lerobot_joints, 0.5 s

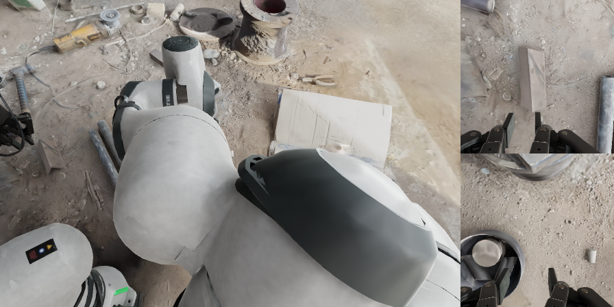R joints -74 -48 112 -120 56 124 1, 420 71 93, 0 -1 -100, 7 -100 1, 51. L joints 35 2 -2 -144 0 145 2, 390 557 135, 0 0 -100, 50 -87 0, 29. Camera -1 3 759, 49 -5 -87, -3 -100 4
{"right_j1.pos": -73.7, "right_j2.pos": -47.8, "right_j3.pos": 111.7, "right_j4.pos": -119.6, "right_j5.pos": 56.4, "right_j6.pos": 124.0, "right_j7.pos": 1.4, "right_grip.pos": 57, "left_j1.pos": 34.8, "left_j2.pos": 1.8, "left_j3.pos": -1.8, "left_j4.pos": -143.9, "left_j5.pos": 0.3, "left_j6.pos": 145.5, "left_j7.pos": 2.4, "left_grip.pos": 33}

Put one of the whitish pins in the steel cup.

{"right_j1.pos": -70.7, "right_j2.pos": -45.4, "right_j3.pos": 108.3, "right_j4.pos": -129.9, "right_j5.pos": 59.9, "right_j6.pos": 128.3, "right_j7.pos": -7.7, "right_grip.pos": 57, "left_j1.pos": 34.8, "left_j2.pos": 1.8, "left_j3.pos": -1.8, "left_j4.pos": -143.9, "left_j5.pos": 0.3, "left_j6.pos": 145.5, "left_j7.pos": 2.4, "left_grip.pos": 33}
